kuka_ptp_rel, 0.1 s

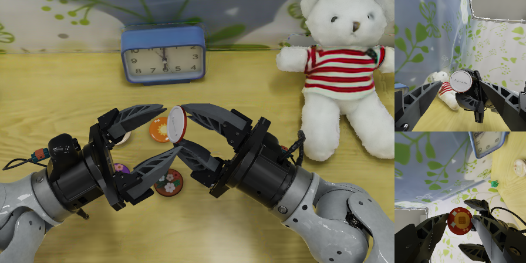R joints -96 -51 67 -107 154 36 1, 394 -31 203, 51 83 21, -33 41 -85, 50. L joints 96 -71 -77 -100 -41 3 -53, 389 -7 200, 39 -87 28, -90 -30 31, 79. Camera 95 -46 792, 44 -1 -90, -2 -100 0

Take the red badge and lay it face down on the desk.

R: GRIP(44.6)
L: PTP_REL {A1 -0.09, A2 -0.17, A3 0.16, A4 -0.13, A5 0.14, A6 0.14, A7 0.24}
